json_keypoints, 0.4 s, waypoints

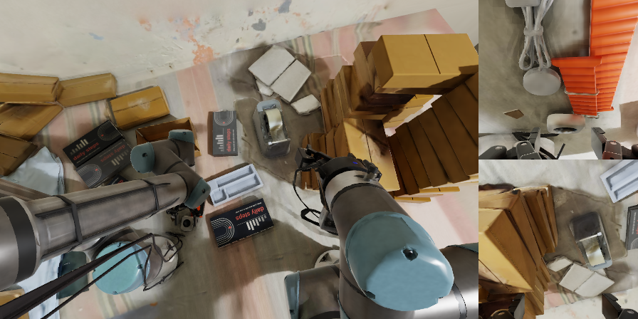R 281 -174 331, 70 -12 -71, 18 98 1, 87. L 128 214 23, -78 -1 -62, 1 -100 0, 61. Camera 81 2 761, 37 5 -93, 7 -100 -3
{"right": {"points": [197.5, -160.0, 415.8, 271.7, -227.1, 330.6, 290.6, -121.6, 331.3]}, "left": {"points": [221.9, 215.1, 96.9, 128.2, 173.4, 22.7, 127.3, 254.3, 22.6]}}

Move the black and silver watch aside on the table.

{"right": {"points": [197.8, -160.1, 416.3, 271.9, -227.5, 331.2, 290.7, -122.1, 331.5]}, "left": {"points": [222.2, 214.7, 90.7, 128.1, 173.2, 16.6, 127.3, 254.6, 16.8]}}
